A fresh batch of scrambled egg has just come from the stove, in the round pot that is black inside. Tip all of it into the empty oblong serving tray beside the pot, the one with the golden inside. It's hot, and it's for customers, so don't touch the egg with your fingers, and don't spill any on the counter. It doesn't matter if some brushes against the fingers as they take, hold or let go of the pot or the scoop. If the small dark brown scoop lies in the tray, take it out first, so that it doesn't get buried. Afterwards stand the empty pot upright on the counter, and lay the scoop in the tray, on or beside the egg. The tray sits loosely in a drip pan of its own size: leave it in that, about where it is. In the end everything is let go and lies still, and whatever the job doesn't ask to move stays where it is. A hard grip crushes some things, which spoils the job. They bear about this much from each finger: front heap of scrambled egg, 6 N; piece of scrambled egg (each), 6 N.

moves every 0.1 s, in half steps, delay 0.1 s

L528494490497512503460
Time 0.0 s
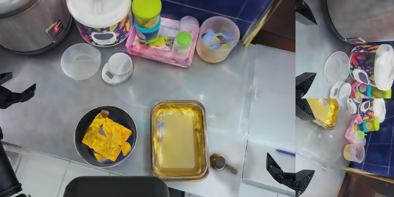C574 R601705270478560577596500527103e556684163 L384741345536560571589500455103e404698226

L555488478492526506460
L550488479494524508460
L549490480495524507460
L560490476492528506464e469488487
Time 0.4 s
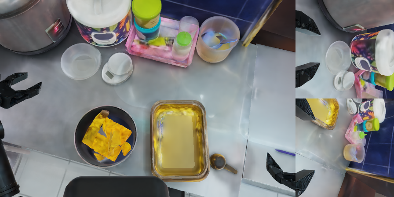C574 R601705270478560577596500527103e556684163 L393739342544564563582500442061e402697224

L550492479494524508474e468488490
L551492476494524508487
L561494473491528508500
L552492481494524508500
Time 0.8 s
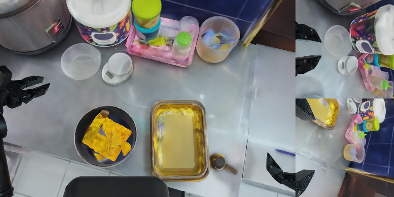C574 R601705270478560577596500527103e556684163 L405737337552569551570500428031e397695223

L550492482495524507500
L562492477494528508500
L553492482495524507500
L553492482495524507500
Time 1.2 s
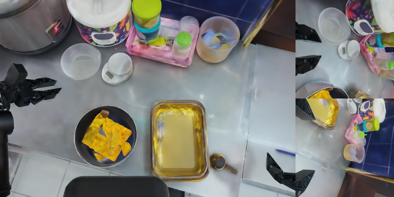C574 R601705270478560577596500527103e556684163 L416735332557573537555500417031e394694224

L560494479494528508500
L553494482495524507500
L551496483495524507500
L559498480494528508500
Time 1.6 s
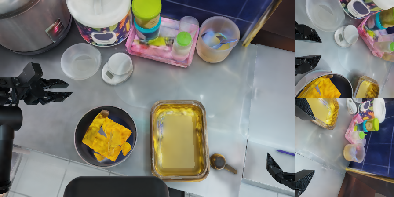C574 R601705270478560577596500527103e556684163 L428734328559577524540498408031e392692228

L553496485495524507500
L553496485495524507500e481482534
L562500480494528508500e479478541
L550500485495524507500
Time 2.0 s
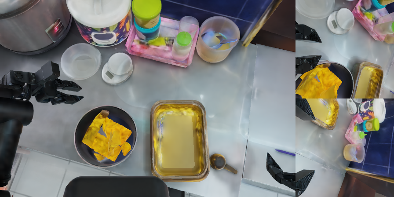C574 R601705270478560577596500527103e556684163 L439734323558581509522495403031e391690234

L553500485495524507500
L560504481494528508500
L553502485494524505500e496482545
L552504488495524507500e497478549
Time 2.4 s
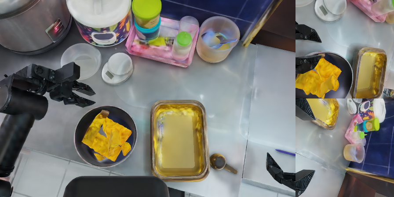C574 R601705270478560577596500527103e556684163 L451735319555583494504491401031e391688242

L547508487495524509500
L549506488495524507500
L530502496498514501500
L526504497500508500500e495484522
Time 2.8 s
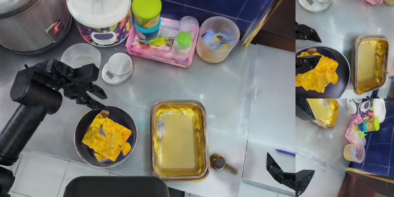C574 R601705270478560577596500527103e556684163 L460737316550585483489487402031e392685250

L525506495498506501500e492484522
L519506495499506506500
L519504497
L517504496500504500500
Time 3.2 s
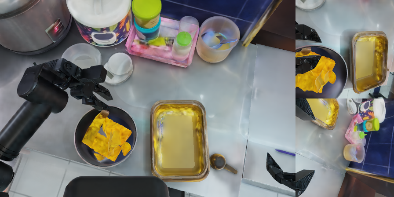C574 R601705270478560577596500527103e556684163 L465738315548585480485486402031e392684253

L515504496e497488515
L513504497498504501500e494486518
L507504499
L510502500
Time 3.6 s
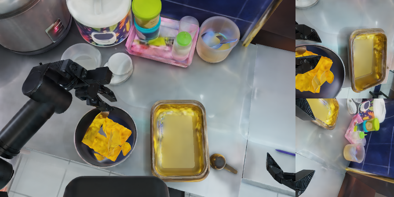C574 R601705270478560577596500527103e556684163 L468739313548585479483486403031e393683255

L509502498
L504502499
Le495492509
Le494492508
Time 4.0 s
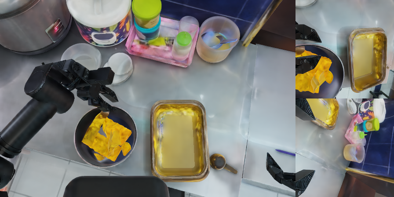C574 R601705270478560577596500527103e556684163 L469739313547585478482485403031e393683256

L495498504
hold
hold
hold
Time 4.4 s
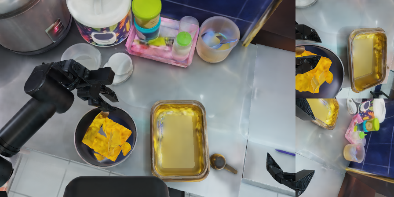C574 R601705270478560577596500527103e556684163 L469739313547586478482485403031e393682256

hold
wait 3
L512512498500512500500
L523524496500522500500
L525532495500524500500
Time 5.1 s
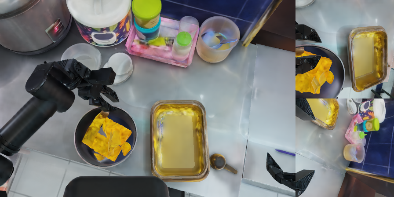C574 R601705270478560577596500527103e556684163 L471741313546586476477485404031e394681258

L517534496500522500500
L509536495498516501500
L506538495500510500500e510496512
L503540495e504498505
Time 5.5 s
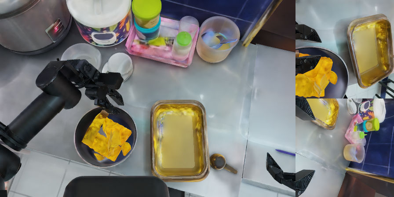C574 R601705270478560577596500527103e556684163 L474748312542585470464485408031e398682261

L498540494
L496540493
L500542490
L500536490
